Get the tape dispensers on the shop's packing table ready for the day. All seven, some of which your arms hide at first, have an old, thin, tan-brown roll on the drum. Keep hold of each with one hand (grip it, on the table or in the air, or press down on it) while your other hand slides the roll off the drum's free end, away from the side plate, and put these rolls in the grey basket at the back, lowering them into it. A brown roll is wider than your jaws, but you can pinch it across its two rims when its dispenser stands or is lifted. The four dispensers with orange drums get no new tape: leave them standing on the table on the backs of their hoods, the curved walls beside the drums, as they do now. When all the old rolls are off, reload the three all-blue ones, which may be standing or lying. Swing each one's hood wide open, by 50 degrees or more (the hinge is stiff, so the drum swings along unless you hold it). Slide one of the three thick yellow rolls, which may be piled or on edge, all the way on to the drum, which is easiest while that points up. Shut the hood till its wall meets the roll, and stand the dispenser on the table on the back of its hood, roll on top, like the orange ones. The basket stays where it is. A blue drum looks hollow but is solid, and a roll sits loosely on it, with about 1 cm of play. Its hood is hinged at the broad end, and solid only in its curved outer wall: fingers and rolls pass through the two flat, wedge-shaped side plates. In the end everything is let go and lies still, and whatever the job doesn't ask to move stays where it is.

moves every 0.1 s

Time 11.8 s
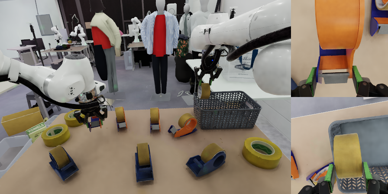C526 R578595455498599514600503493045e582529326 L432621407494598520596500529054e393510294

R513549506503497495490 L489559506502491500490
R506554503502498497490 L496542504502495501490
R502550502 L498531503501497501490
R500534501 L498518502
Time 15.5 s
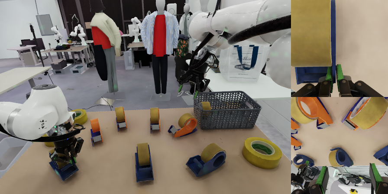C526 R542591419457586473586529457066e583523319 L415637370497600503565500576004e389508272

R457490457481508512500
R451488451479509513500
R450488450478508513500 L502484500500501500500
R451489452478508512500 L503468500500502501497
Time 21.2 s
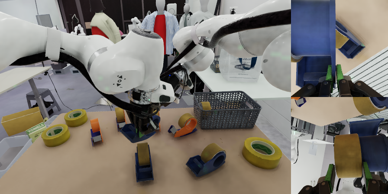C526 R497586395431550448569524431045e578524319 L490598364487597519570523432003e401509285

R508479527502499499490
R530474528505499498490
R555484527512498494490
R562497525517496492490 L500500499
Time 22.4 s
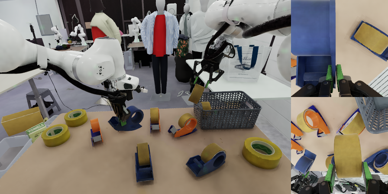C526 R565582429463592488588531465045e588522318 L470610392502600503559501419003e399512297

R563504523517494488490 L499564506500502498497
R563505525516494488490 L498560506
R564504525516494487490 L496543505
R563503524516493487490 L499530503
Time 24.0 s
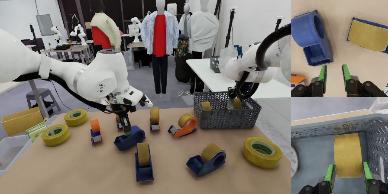C526 R624621453502595533600500494045e594525322 L473614389502599511533510406024e399511294

R500498499500500500513 L520496469512539509500
R500499499500500500508 L520499471512538510500
R500484497 L519500471512537512500
R500469495 L519501471512537513500
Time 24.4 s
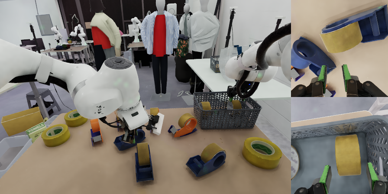C526 R624617453502594533600500494058e594524320 L483613374498595531466529410024e397509283

R493448489499500500500 L519501471512536515500
R487442485497499500500 L519500472511536516500
R464465476493499499500 L520500471511535519500
R448491470491499499500 L520501471511534520500
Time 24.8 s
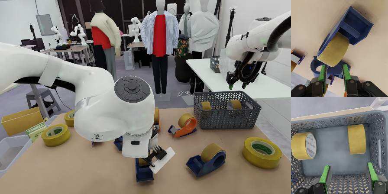C526 R614599445502596527600500495058e592518311 L491613361496588548419525447024e398509279

R437509468490498498500 L520511471510533522500
R440505468491498498500 L520521472509532523500
R444500466490499499505 L515528481507523518500
R442501467491499499505 L511527488505515512500
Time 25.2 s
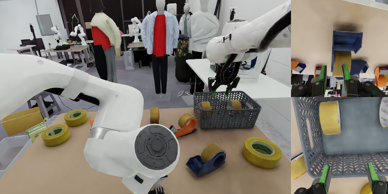C526 R587601433502599514600498498061e587515306 L498622351494579560401503486024e403510281

R441504468490498499505 L505514497503506506500
R442503469491498499500 L502505499
R442501468490498499500 L501496501
R442501468491498499500
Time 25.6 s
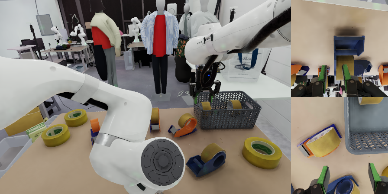C526 R562603419503600500600497502063e583515304 L499624350493578562401500489024e405510284

R441502469490498499500
R441503471490499499500
R441503471490499500500
R440502471491498500500
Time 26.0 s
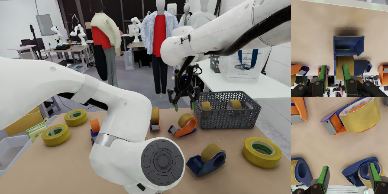C526 R536604407504599486600497505063e577517306 L499624350493578562401500489024e405510284

R441502469490498500505
R440502470490498500505
R440504471490499500505
R441505471490499500500
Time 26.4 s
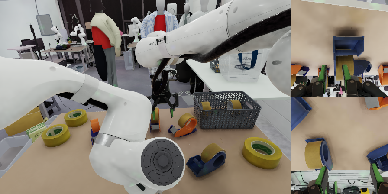C526 R511605394504596472600498508069e569521311 L499624350493578562401500489024e405510284

R443513471490498500500
R445520474491498500500
R460520481494499500500
R472515488496500500500
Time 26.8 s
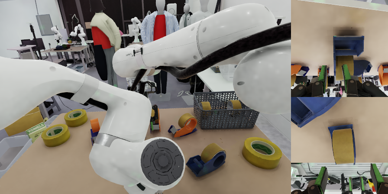C526 R491613384505592462599499511069e560529317 L499624350493578562401500489024e405510284

R490504495
R497500499
hold
hold
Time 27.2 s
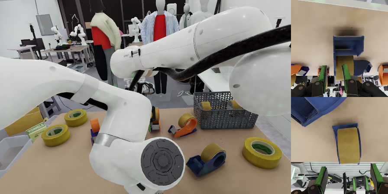C526 R489614383504592461599500510069e559530318 L499624350493578562401500489024e405510284

hold
hold
R501507498498500500500 L499508506498500500500
R501513497 L499516512
R501517496497500500500 L499524518496500499500
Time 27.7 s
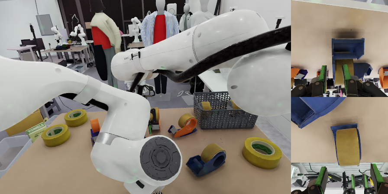C526 R490617382505591459599499510069e559531319 L498628353493580560401499489024e406511287

R501516496497500500500 L501525519497501499500
R501515495497500500495 L500520517498501499500
R501516496498500500495 L500517514498500500500
R500513496499500500493 L501509508499500499476
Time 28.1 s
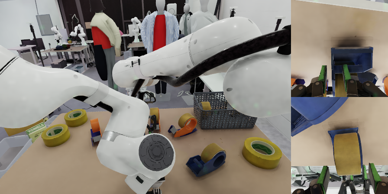C526 R490623381505590456600499510064e558532320 L497635359494582557401500490024e409513293

R500509496 L502503504500500500476
R499503497 L501500501501500500480
L501500500501500500489
R500499499501500501460
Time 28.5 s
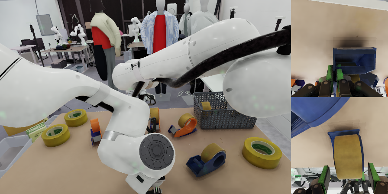C526 R490625380505589455600499510062e558532320 L498636360494582557401500490003e410513294

R500500500501500501460
R500500499500500500460
R500500500500500500460
R500500500500500500460
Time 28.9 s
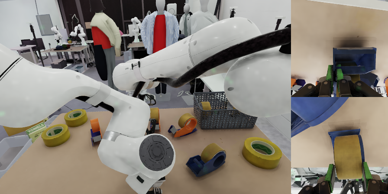C526 R490625380505590456600499510045e558532320 L498636359494582557401500490003e410513294

R500500500500500500460
R500500500500500500460
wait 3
R489500499
R478500498500500501490
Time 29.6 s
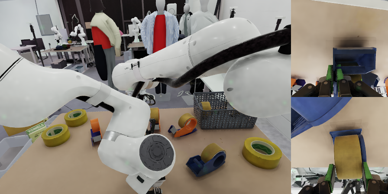C526 R488625380505590456600500510045e557532320 L498636360494582557401500490003e410513294

R468500497
R469501497
R473487502
R477474507
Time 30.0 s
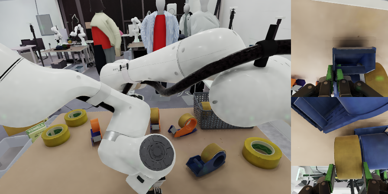C526 R476622379504590456600501510045e552538322 L498636360494582557401500490003e410513295

R496453515 L500500500500500500521
R513444519501501499490 L499500500500500500521
R527440521503501499490 L499500500500500500518
R531441520504501500490 L500500500500500500509
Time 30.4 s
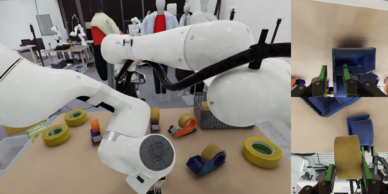C526 R481599387503591459600500509045e554539324 L498636360494582557401500490024e409513294

R540452523505500499490 L501487491
R548461530505501499490 L502475483
R555479535506501500490 L507468480498505501500
R557490536506501500490 L512472484496511501500
